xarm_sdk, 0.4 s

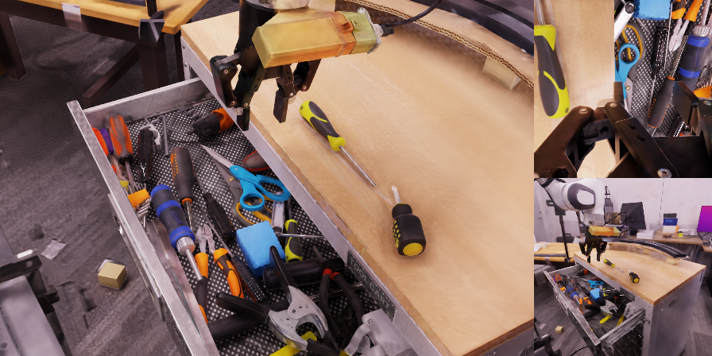R 523 64 52, -9 3 -100, -99 8 9, 50. Camera 189 -477 539, 39 62 -68, 85 -53 0
arm.set_servo_cartesian([522.5, 64.2, 52.1, 174.6, 1.5, -95.0])
arm.set_gripper_position(479)

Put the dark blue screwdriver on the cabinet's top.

arm.set_servo_cartesian([458.4, 76.6, 42.5, 172.5, 0.0, -96.8])
arm.set_gripper_position(473)
